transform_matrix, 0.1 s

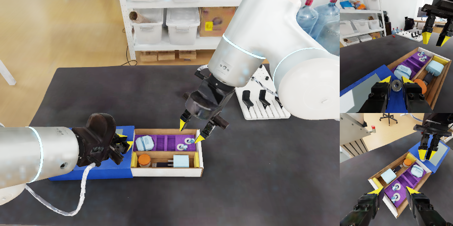R 536 -22 104, -18 39 -90, 67 72 17, 49. L 527 162 74, 55 -51 -67, -68 -73 0, 22. Camera 173 35 595, 67 0 -75, -1 -100 -1
right matrix: -0.716 0.673 -0.184 0.536 0.577 0.719 0.388 -0.022 0.393 0.172 -0.903 0.104; gripper: 0.049
left matrix: 0.488 -0.682 0.545 0.527 -0.456 -0.732 -0.507 0.162 0.744 -0.001 -0.668 0.074; gripper: 0.022

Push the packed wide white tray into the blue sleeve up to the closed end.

right matrix: -0.596 0.782 -0.180 0.533 0.648 0.601 0.468 -0.043 0.475 0.162 -0.865 0.102; gripper: 0.050
left matrix: 0.489 -0.681 0.545 0.527 -0.456 -0.732 -0.506 0.162 0.744 -0.001 -0.668 0.074; gripper: 0.008
